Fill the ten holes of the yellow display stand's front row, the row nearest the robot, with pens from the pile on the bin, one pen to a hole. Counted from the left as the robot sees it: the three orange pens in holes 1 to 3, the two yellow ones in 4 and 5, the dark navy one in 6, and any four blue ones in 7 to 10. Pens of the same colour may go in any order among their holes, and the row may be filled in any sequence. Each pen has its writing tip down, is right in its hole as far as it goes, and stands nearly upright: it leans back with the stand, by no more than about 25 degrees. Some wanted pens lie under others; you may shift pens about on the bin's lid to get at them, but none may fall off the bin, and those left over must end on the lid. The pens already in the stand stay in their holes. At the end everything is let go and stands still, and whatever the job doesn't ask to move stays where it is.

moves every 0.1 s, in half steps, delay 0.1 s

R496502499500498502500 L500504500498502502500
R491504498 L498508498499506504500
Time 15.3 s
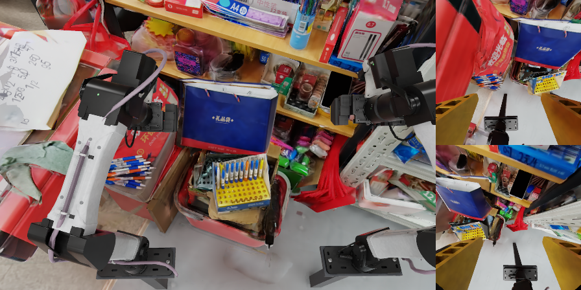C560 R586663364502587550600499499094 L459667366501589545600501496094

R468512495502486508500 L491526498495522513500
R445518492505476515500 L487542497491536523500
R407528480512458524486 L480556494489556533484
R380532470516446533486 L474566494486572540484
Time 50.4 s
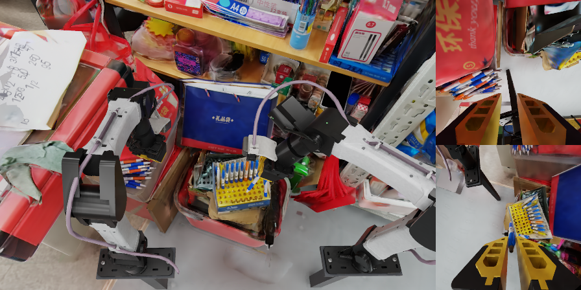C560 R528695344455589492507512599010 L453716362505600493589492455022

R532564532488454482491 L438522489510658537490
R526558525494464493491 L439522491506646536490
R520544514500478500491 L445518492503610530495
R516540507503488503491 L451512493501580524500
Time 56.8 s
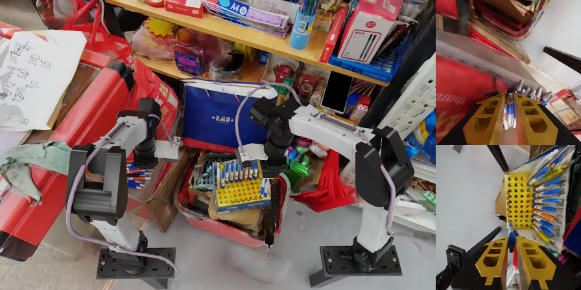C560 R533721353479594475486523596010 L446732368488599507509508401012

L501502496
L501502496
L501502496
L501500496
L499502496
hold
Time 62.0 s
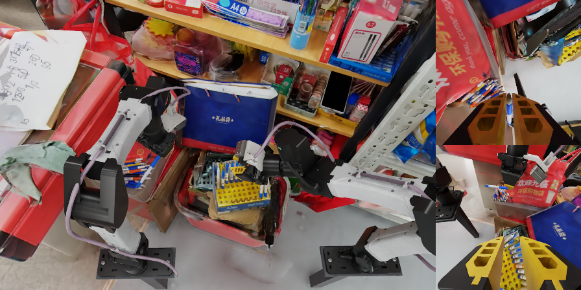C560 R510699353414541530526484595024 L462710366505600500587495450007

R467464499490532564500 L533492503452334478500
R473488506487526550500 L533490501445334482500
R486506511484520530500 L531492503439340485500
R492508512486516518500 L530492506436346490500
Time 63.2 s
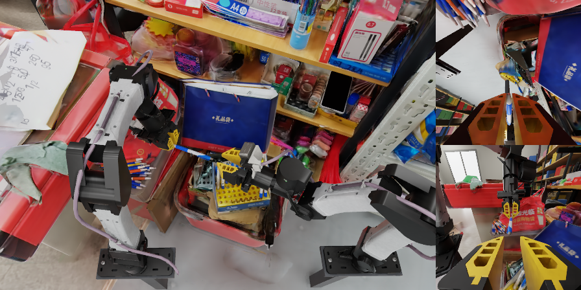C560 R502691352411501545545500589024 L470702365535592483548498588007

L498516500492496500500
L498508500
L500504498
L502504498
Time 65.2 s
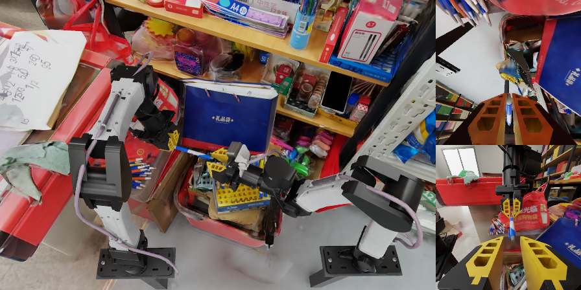C560 R495697355411503545545501589024 L469704366536591480545502589007

R490478508503500505500
R492478508503502505500
R491478506503500505500
R491480506503500505500
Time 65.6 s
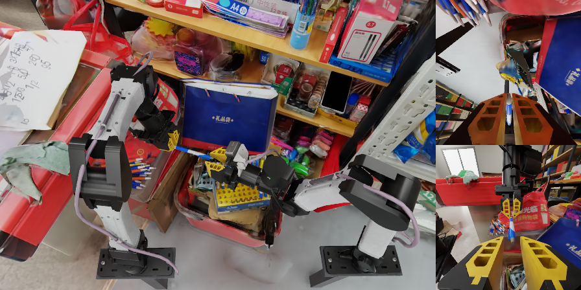C560 R494697356411502545545501589024 L469704366536591480545502589007

R495484505
R497492503
R498496502
hold
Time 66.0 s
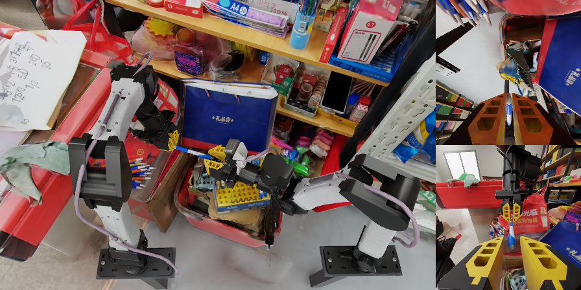C560 R494694356411500545545501589024 L469704366536591480545502589007

hold
hold
hold
R500502502500502500476
R500502500500500500476
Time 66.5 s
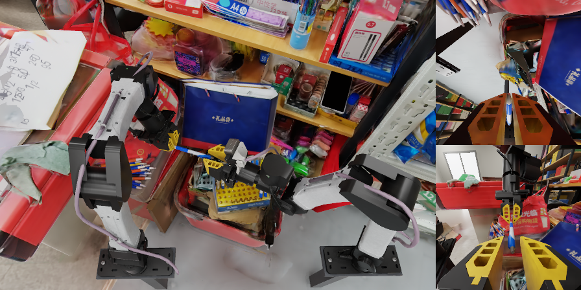C560 R493694356411500545545501589017 L469704366536591480545502589007

R500500502500500500490
R500500502500500500490
R500500500500500500490
L500500500500500500516
L498500500500500500516
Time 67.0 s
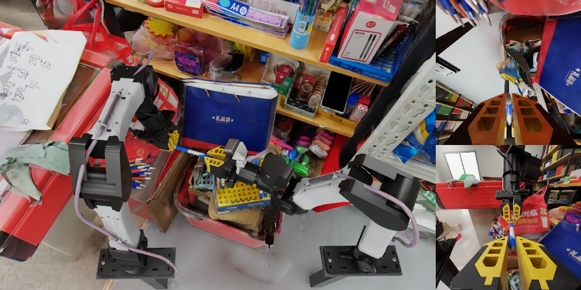C560 R493694356411500545545501589011 L469704366536591480545502589009

L500500500500500500510
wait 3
L498498500
hold
R504498499500500498490 L496492501502502500500
R506498499 L492486502502504502500
R527490484496498480491 L484486502515522501500
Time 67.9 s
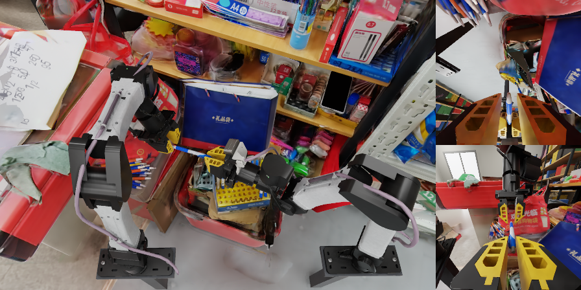C560 R493695356411500545545501589011 L469704365536591479546503589022

R546480469493494467491 L475488508527540502500
R576446454494486454491 L462500506549576507500
R592432446496476444491 L452510498564604512500
R589434451495466440491 L444514488570630519500
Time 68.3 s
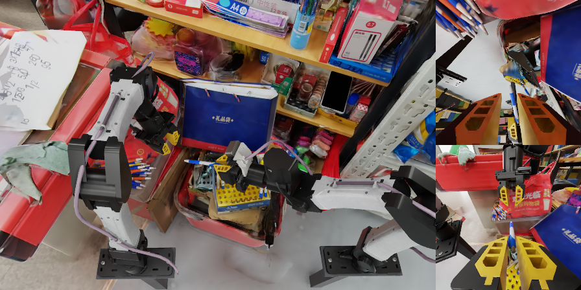C560 R502698351414534539542501591011 L467706365532593482564493577022

R577424458496458444491 L439512485569646525500
R564444465492450444491 L438516487565658535500
R560464474488446445491 L438520487561662542500
R549494497482440449491 L437520485550666550500
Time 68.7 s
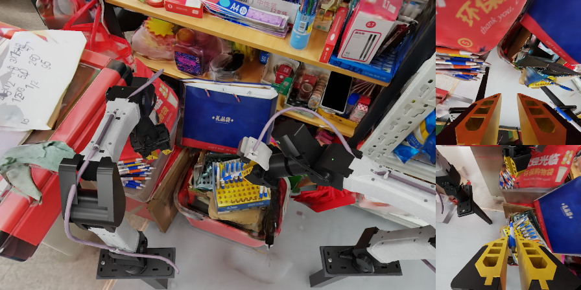C560 R519692344433572517526501597011 L460711364517599499597484515022

R542526515476436448491 L437518485544666558500
R537554527476436456491 L436516490537666563500
R533568529478438466491 L436516490530664569500
R528566522486450483491 L435516492520650571492
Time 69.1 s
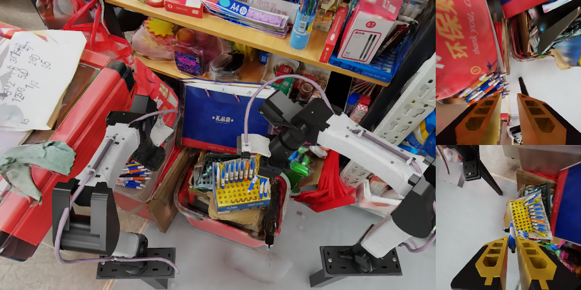C560 R527698346461591486503516599011 L452717361499599516579510439022

R522558516492462494491 L435518492514636571492
R515544505498476502491 L440514497509602557495
R512538499501486506491 L446510498504574544500
R515534493499492504491 L460500503504544528500
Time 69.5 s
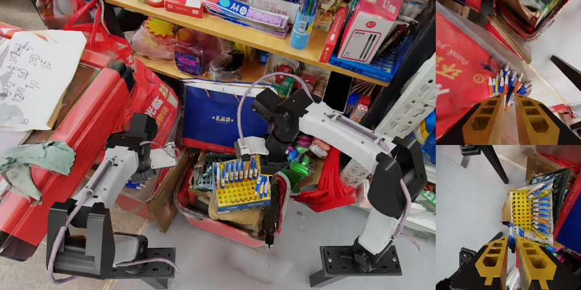C560 R529707350469593478487519597011 L444723359486595528522530407014

R517524486494494501491 L468494505504524518500
R513512487494496501491 L481488506507512511500
R510508488497496503491 L487486507508506506500
R509508486 L489486507508502506500
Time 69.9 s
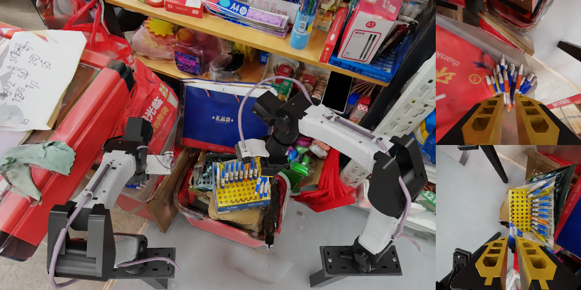C560 R529710351469593478485518597011 L441725359483594528507530405014

R511508485494498501491 L489484507507502505500
R511506485494498501491 L489484507509500504500
R508500490 L492484508509500504500
R504496491 L493488506507500503500
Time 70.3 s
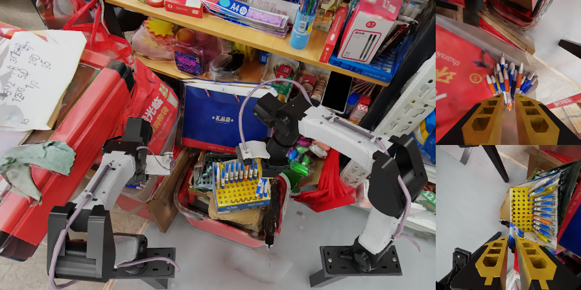C560 R530712350470592476485520597011 L440724359482594530505531405014

R501492494 L495494503
R501492496 L496496501
R500494498
hold
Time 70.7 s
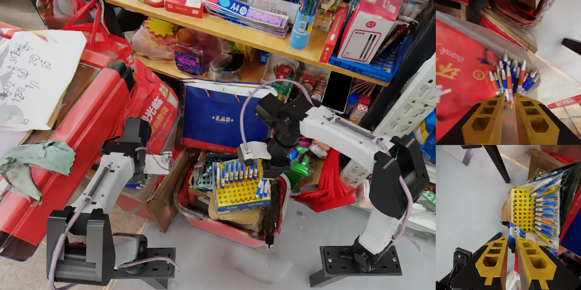C560 R531711349469592475484520597011 L440723359481593532505533406014

hold
hold
L500506520507496496500
R500500500502500498491 L501512539515494495500
R498502500501500496491 L501524549517492492500
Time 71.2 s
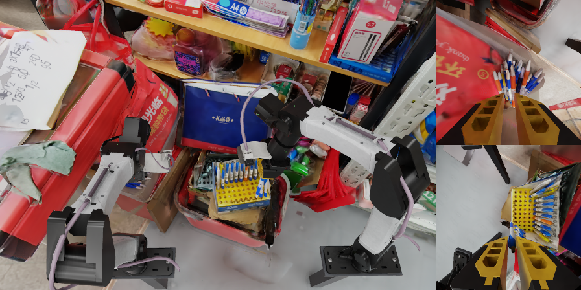C560 R530711349468592476484520597011 L439722362481591537506538408014

R495504503503500493491 L502540547510492490500
R494508512505502493491 L502542528502492491500
R491512516507502494491 L504538509496494491500
R489516517507502494491 L506528499494496493500
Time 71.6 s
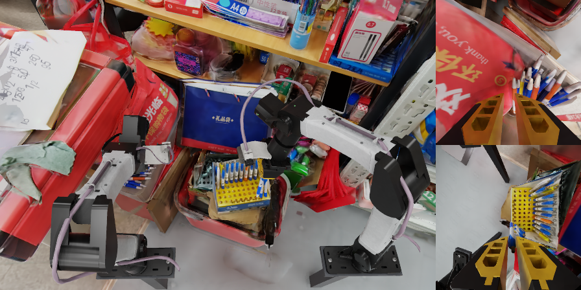C560 R531711349469592476485520597011 L438725371481587545509547412014

R488520519505500495491 L507520496494498493500
R489522517505500495491 L507516496494498493500
R489522515503500493491 L507516496496498493500
R490520510501500494491 L507516496496498493500
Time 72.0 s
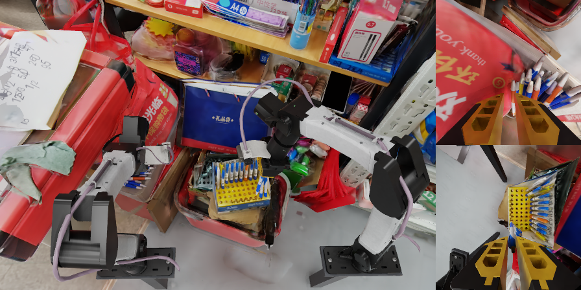C560 R531712351470593479485517597011 L438726371481588544509547412014

R490518508 L507514496494498493500
R489516507 L507512496497498495500
R489514507 L504506499
R489514507
